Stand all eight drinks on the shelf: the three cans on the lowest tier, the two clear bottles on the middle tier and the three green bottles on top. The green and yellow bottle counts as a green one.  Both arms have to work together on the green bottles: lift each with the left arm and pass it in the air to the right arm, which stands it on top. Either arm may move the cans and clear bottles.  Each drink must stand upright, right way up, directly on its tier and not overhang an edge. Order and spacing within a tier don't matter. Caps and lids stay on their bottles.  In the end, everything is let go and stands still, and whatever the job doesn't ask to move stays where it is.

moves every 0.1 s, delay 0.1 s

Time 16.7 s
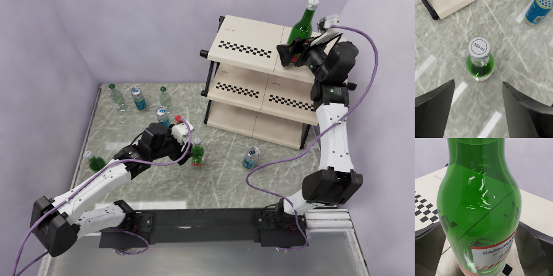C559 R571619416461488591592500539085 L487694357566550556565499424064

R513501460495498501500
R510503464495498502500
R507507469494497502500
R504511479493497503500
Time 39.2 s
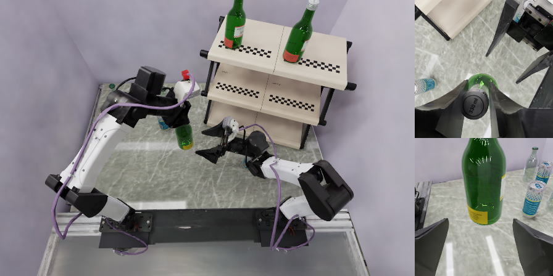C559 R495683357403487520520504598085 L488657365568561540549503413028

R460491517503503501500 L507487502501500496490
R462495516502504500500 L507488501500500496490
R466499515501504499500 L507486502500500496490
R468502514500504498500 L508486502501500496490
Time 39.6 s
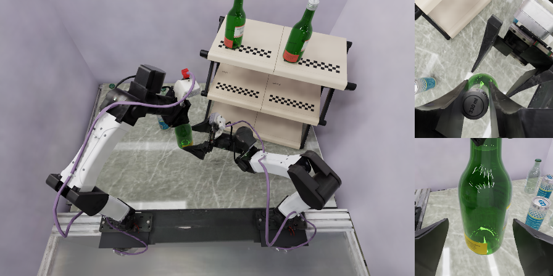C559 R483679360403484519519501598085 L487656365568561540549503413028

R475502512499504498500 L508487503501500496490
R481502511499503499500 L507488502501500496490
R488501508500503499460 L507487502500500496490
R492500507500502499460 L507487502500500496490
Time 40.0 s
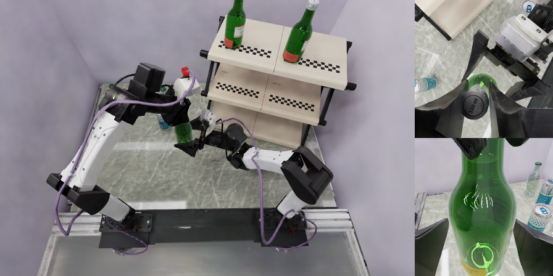C559 R477678362403484520520501598085 L487655365568561540549503413028

R494498504500502499460 L508486503500500496490
R495496503500502499460 L508487503501501496490
R496496502500502499460 L508487502500501495490
R496495502500502499460 L508487502500501495490
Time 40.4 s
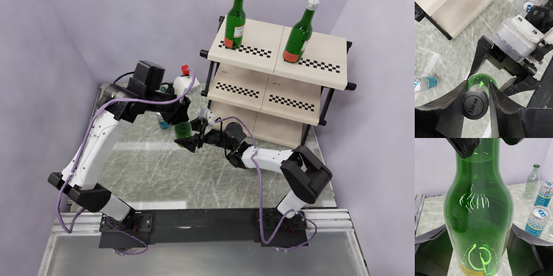C559 R476677363404484521521501598060 L487653365567562540549504413028

R497492502501502500490 L507493500498500497490
R497488502502502501490 L505500499495500499490
R497483502503501502490 L504501499496501500490
R497477501504501504490 L503502499496501500490
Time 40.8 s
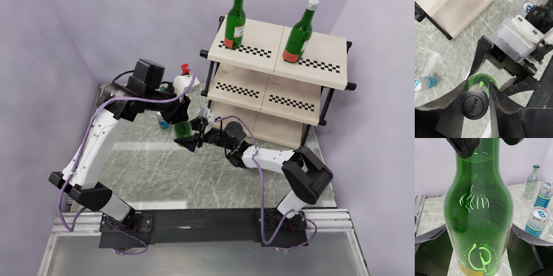C559 R476676363404484521521501598060 L487652365567562540549503413028

R497477501504501504490 L504502498497501499490
R498478501504501505490 L504502498497501499490
R498478501504501505490 L504503498497501499490
R498478501504501505490 L504503498497501499490
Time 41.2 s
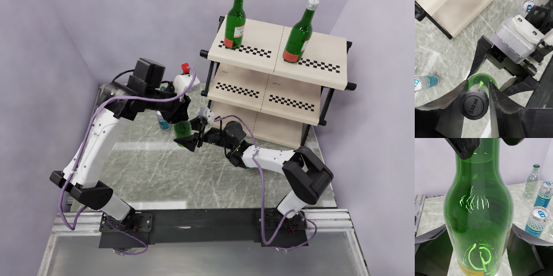C559 R476676363403485521521501598060 L487652365567563540549503413028

R498478501504501505490 L504503498497501499490
R498478501504501505490 L504503498497501499490
R498478501504501505490 L504503498497501499490
R498478501504501504490 L504503498497501499490
R498479501505501505490 L504502498497501499490
R498479500505501505490 L504502498497502499490
R499479500505501505490 L505502497497502499490
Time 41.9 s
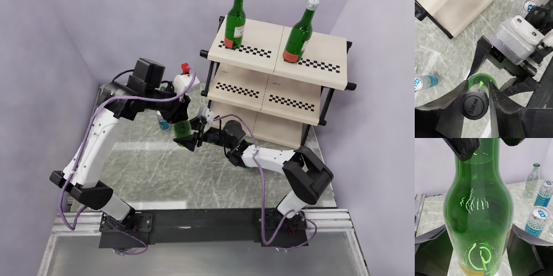C559 R475676363403486521521501598060 L487652366566563541550504413028

R499479500505501505490 L505503497497502499490
R499479500504501505490 L505503497497502499490
R499480500504501506490 L505503497497502499490
R499480500504501506490 L505503497497502499490
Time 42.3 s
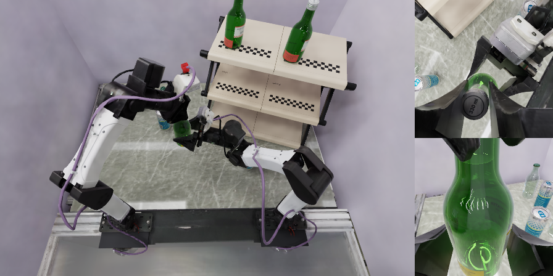C559 R475676363403486521521501598060 L487652366566563541550504413028

R500479500505501506490 L505503497497502499490
R500479500505501506490 L505503497497502499490
R500480500505501506490 L505503497497502499490
R500480500505501506490 L505503497497502499490
R500478500505501506490 L504506497496501500529
R500476500506501506490 L503509496495501501529
R500467500508501509490 L502508496495501501527
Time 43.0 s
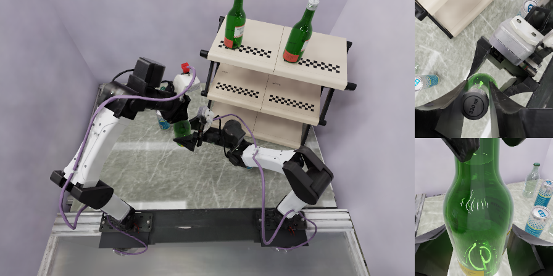C559 R475677363403487521521502598060 L488652365567563539549502413041

R500454500512501513490 L496507500497499502500
R500442499515501516490 L492506503499497504500
R501433499518501519490 L491506502499497504500
R502435500517501519490 L486505498498497504500
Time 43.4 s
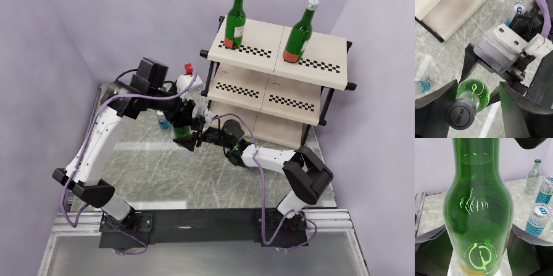C559 R475676363403487521521502598060 L490652364570562535545499411056

R503439499517501518490 L480504495496496505500
R510447500515501516490 L472497491496496505500
R516453501514501514490 L466491487495497505500
R528458505512501512490 L463490486495497506500
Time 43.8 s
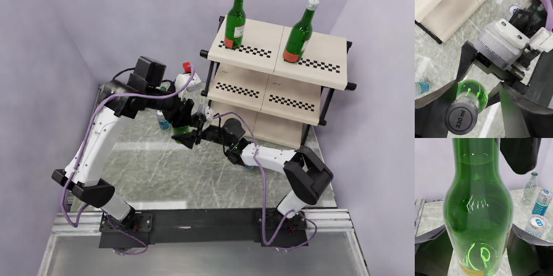C559 R474671363404482520521499598060 L489649362572561534545497411056

R538462506511501510490 L463493486494497507500
R545446513512508512490 L464507495495496506500
R545436516513513512490 L462518505496494504500
R541425516512518512490 L457529520499490502530
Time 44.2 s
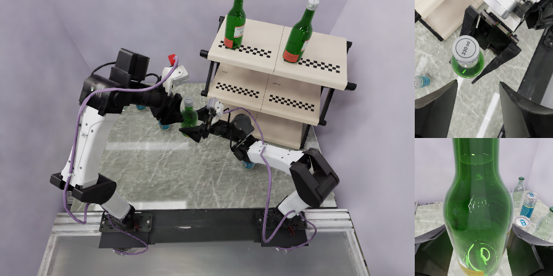C559 R483665369406478525526496596060 L482643360573560534546494411056

R539421519510522511490 L453529529503487499530
R540419523508526510490 L451526539510485495522
R542417526507529510490 L449525546513483493500
R547420527506531510490 L449527550515482492500
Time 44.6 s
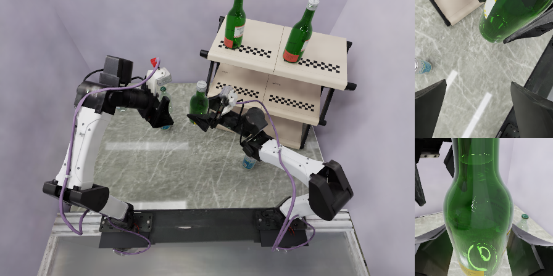C559 R491649373412473539542495591060 L469654368570559540557487419085

R548424527505531509490 L450527553515482492500
R549427525504531509490 L451527552516482493500
R550427522503531508490 L451526550516481493500
R552426518503531509490 L450525545516481494500
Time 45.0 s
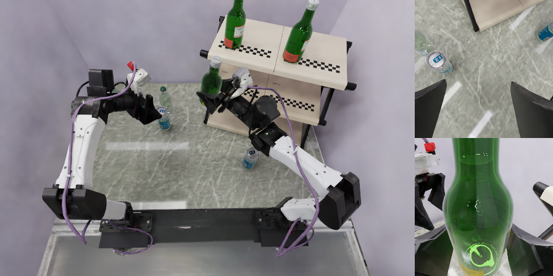C559 R502632381426471561564497577060 L456665382568547556569487428085

R554424515503531509490 L448523540516480495500
R557426513504531509490 L446522535516480496500
R559429512504531508490 L444524531515480496500
R559436513504531507490 L443526527514480497500
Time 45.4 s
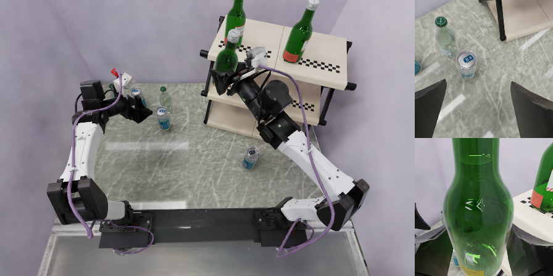C559 R514616387446471579583502556060 L442676392561536571578487439085

R558444516502531507490 L442527524514480497500
R555455522502530506490 L444528522513481498500
R551467527500530505490 L445531521512481498500
R548477531500529503490 L447532521511482498500
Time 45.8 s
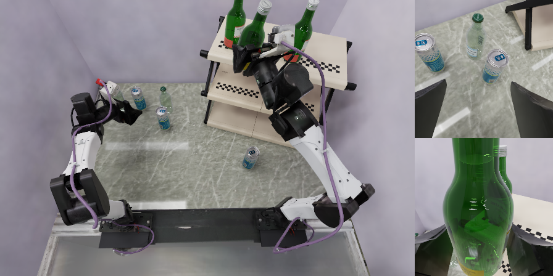C559 R530600391473469591595506530060 L429685398551524582586489450085

R545481533500528503490 L448531520511482499500
R542483533501526503490 L448528520512481499500
R539482533502524504490 L447527519512480500500
R532482534505518504490 L446526519512479500500
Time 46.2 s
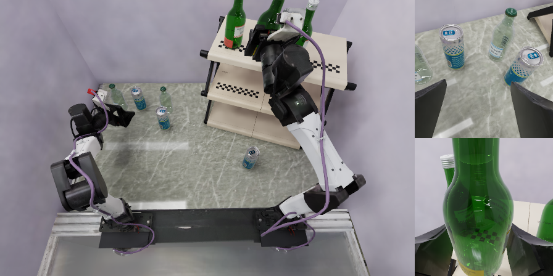C559 R543598401500475597600508502060 L417696404543515589590488459085

R524482536508513503490 L444526520512478500500
R514488537510506503490 L443523522513478500500
R506490539511500502490 L443520523514478501500
R500497534511497502490 L446515524514479501500
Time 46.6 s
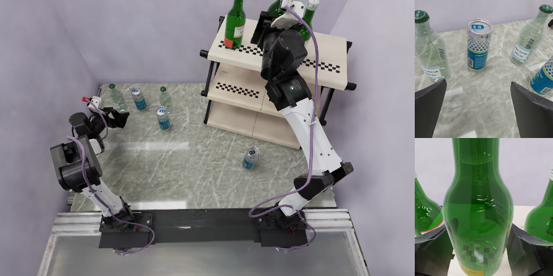C559 R551600412515477596599507486060 L407706410534506594594489467085

R497500528511495502490 L448509526515479502500
R495500517511495503490 L459500529513482503500
R495504511510495503490 L470497529511484503500
R494513509506495501490 L477496523507486502500
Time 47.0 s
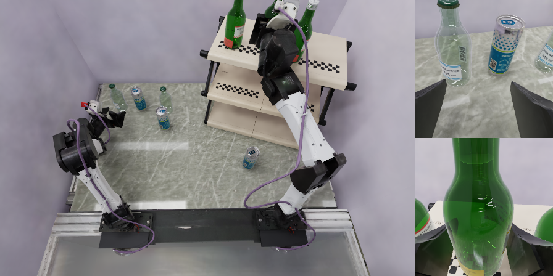C559 R552607421516479597599504485060 L399714418526498596596491474085

R496518507502496500490 L480498518504487501500
R497517505499497499490 L480495510503487502500
R498517503496497498490 L475492505503486503500
R498515503496498498525 L474493502502486503500
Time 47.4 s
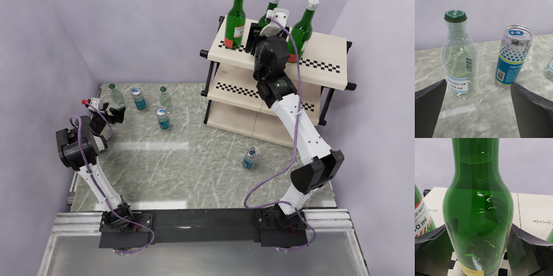C559 R550616424514484598599501486060 L398712423525493597597494475085

R498514503497498498525 L475494502502487502500
R498513503497498498525 L477494502502488502500
R499515504497498498500 L477494501502488502500
R496514501498498499500 L478495501501488502500
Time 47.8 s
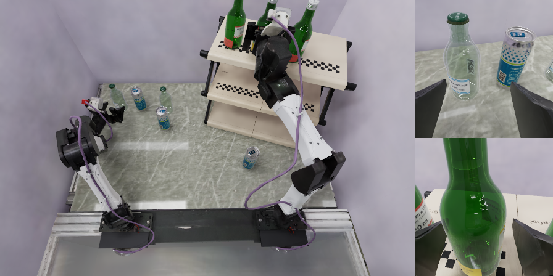C559 R551614423514482597599502486085 L398712423524492597597495476085

R494512496499498500500 L478496501501488502500
R493513485 L478496501501488502500
R493516476496499498500 L478496501501488502500
R490516466494499497500 L478496501501488502500
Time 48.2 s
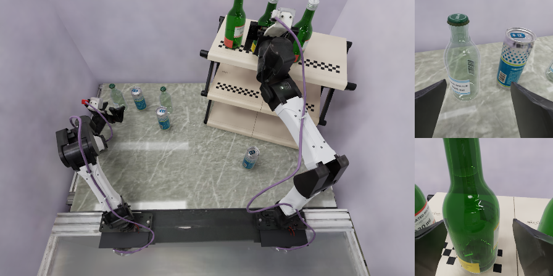C559 R551611418514480597599503487085 L398712423524492597597495476085

R489515460493500496500 L478496501501488502500
R491507460493501496500 L480496501501489501500
R493501462493501495500 L484497500500491501500
R492500475491502494500 L487497500500493500500
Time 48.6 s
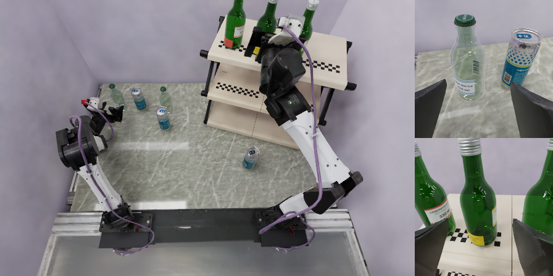C559 R549603402513476596599508489085 L396712423520492598598496480085

R490499485489502492500 L489497499500494500500
R490500493489502492500 L490497499500495500500
R488509500488501490500 L491497499500495500500
R485523509487501488500 L491497499500495500500
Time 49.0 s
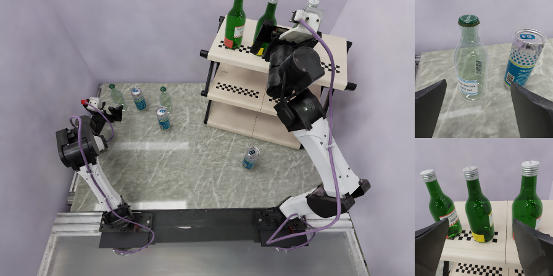C559 R551591391515474595598513488085 L395712424519492598598497481085

R483531515486500487500 L491497499500495500500
R482537518486499487500 L491497499500495500500
R482539520486498487500 L491497499500495500500
R483537519488498488500 L492497499500496499500
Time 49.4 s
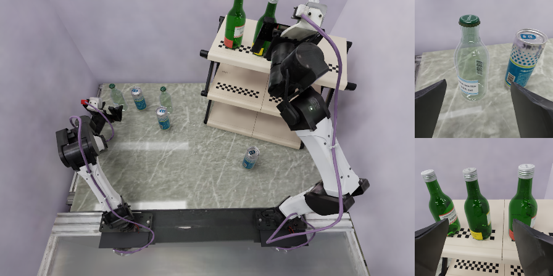C559 R551590389516477596599510486085 L395712424518492598598497482085

R483534519489498490500 L492497499500496499500
R483531518490498491500 L492497499500496499500
R483531518491498491500 L492497499500496499500
R484530518491498491500 L492497499500496499500
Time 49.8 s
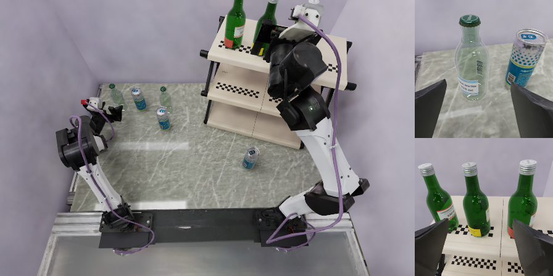C559 R551592389515479597599508486085 L395712424518492598598497482085

R483529518491498491500 L492497499500496499500
R483529518491498491500 L492497499500496499500
R484529518491498491500 L494498499500497499500
R484529518491498491500 L496498498
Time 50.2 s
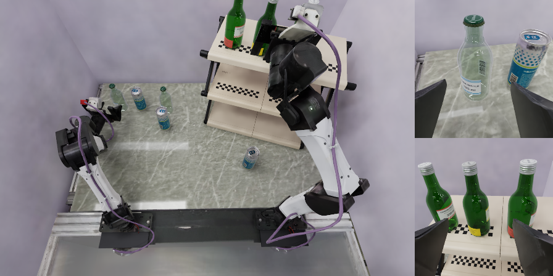C559 R551592389515479597599508486085 L394711424516492598599497483085

R484528518492498492500 L499498499
R484528518492498492500 L499498499
R484528518492498492500 L499498499
R484528518492498492500 L500498499
R484528518492498492500 L500498499
R484527517492498492500 L500498499
R486524515493498493500 L500498499
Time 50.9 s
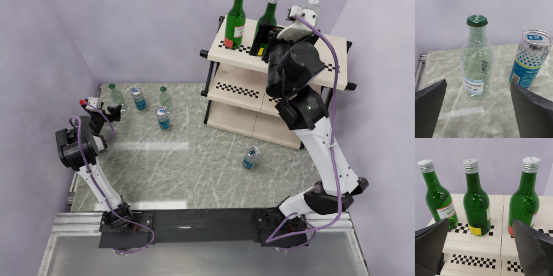C559 R549594391514481597599506486085 L393711424515492599599497485085

R491517509495499494500 L500498499
R496508503497499497500 L500498499
R499504501 L500498499
R499503501
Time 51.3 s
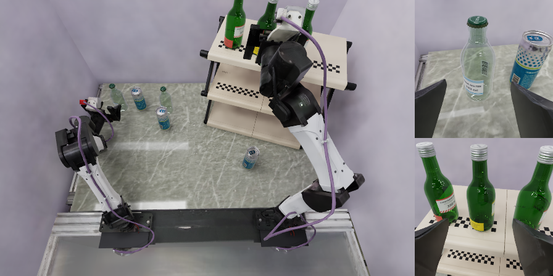C559 R547599394513485598599500487085 L393711424515491599599497485085

R499502500
L500503499
L500503499
L500503499
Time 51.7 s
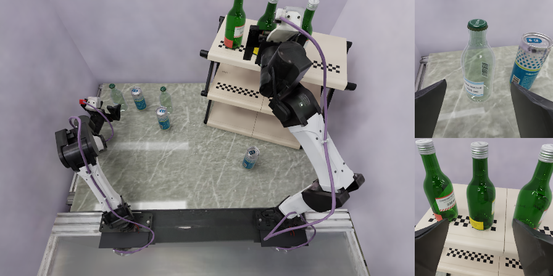C559 R547599394513486598599500487085 L393710424515491599599498485085

L501506504
L501510510
L503514521
L504519531
L505529537
L510538538495501498500
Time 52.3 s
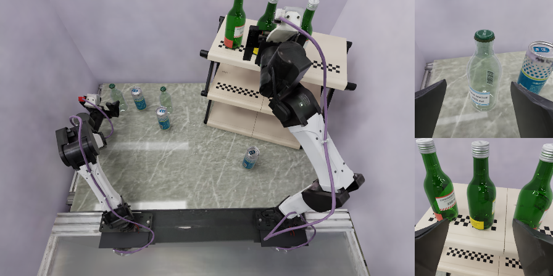C559 R547599394512486598599499488085 L391709429513488598599499487085

L511538535495501498500
L509533532496500499500
L508529528496500499500
L507527526497500499500
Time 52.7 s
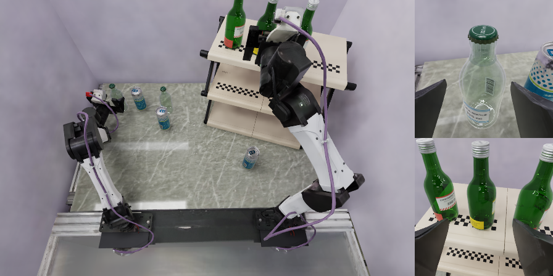C559 R546599394512486598599499488085 L393714439514489598599498486085

L507526520496500500500
L506525516496501500500
L506522507496501500460
L504516502498500500460
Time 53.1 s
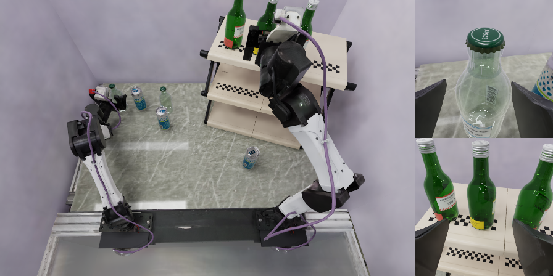C559 R546599394512486598599499488085 L394716444513490599599497486080

L504516501498501500460
L504516500498500500460
L504516500498501500460
L505515501498501500460
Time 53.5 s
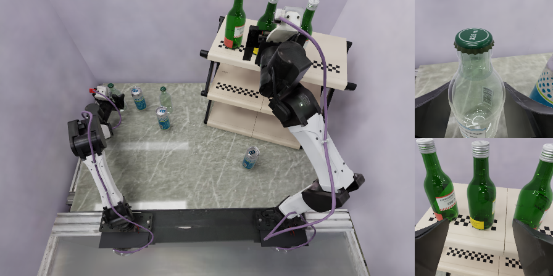C559 R546599394512486598599499488085 L394716444514490599599498486061

L504515500
L505515501
L505505504502501502490
L505495508506501503490
L504469510512501505490
L501444511517500507490
L500432507518500507490
L500420502518501508490
L502410485520503507490
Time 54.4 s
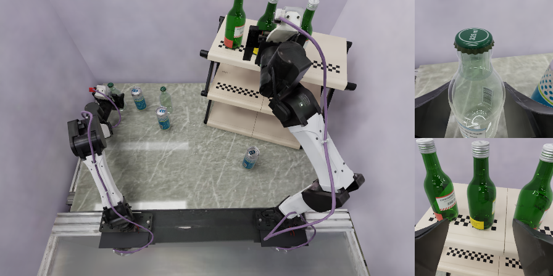C559 R546599394512486598599499488085 L394716445513491599599497486061

L505400470522505507490
L515391454525507508490
L521389446527507508490
L537391450528506508490
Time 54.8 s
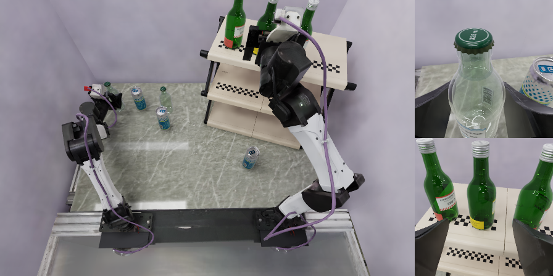C559 R546599394512486598599499488085 L395707437514491599599495485061

L553394455528506507490
L564403462526505506490
L571411467524505505490
L573416471523503504490
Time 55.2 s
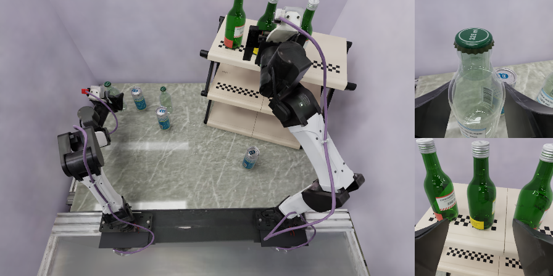C559 R546599394512486598599499488085 L407690424518483597598497481061

L568421472522501502490
L562425474520498500490
L560429474519497499490
L558430476518496498490
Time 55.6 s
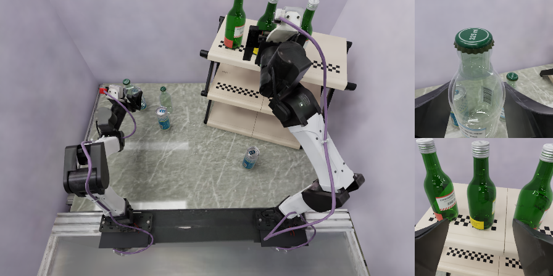C559 R546599394512486598599499488085 L431678416525477594596497474061

L558431476517496497490
L558426477518496496490
L557421478519496494490
L556420478518495493490
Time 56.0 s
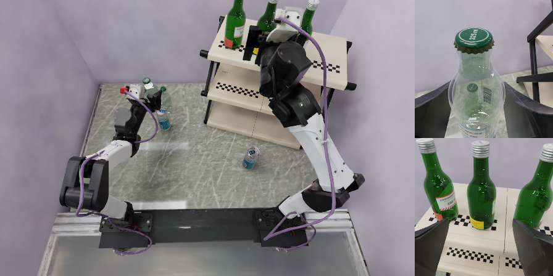C559 R546599394512486598599499488085 L454670410527476593596496471061

L555416478518495492490
L555417477518495491490
L555420477517496490490
L555421478516496489490
